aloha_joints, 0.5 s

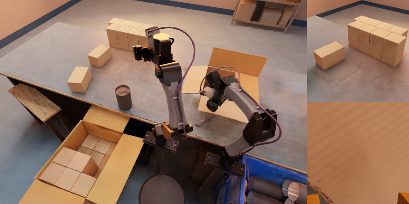R joints 39 81 78 -75 16 -28, 237 -52 191, 32 -9 -95, 86 -40 32, 50. L joints 40 58 112 -63 -1 0, 157 329 534, 73 66 -15, 67 -74 0, 92. Camera -488 50 975, 60 23 -77, 36 -93 0
[0.703, 1.012, 1.963, -1.107, -0.026, -0.005, 0.99, 0.688, 1.416, 1.355, -1.317, 0.271, -0.480, 0.54]

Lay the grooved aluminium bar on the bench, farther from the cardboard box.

[0.690, 0.999, 1.971, -1.060, -0.012, -0.009, 1.00, 0.948, 1.492, 1.407, -1.401, 0.358, -0.480, 0.53]
